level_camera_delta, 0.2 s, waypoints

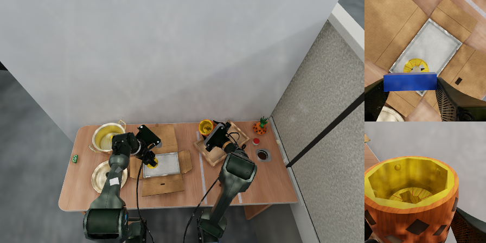R 140 897 561, -47 34 82, 60 -55 58, 82. L -148 831 392, 21 95 24, 72 1 -69, 56. Camera 1001, 0 83 56, 100 0 0

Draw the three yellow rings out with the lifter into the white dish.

R500500500500499499478 L494509492496502502484
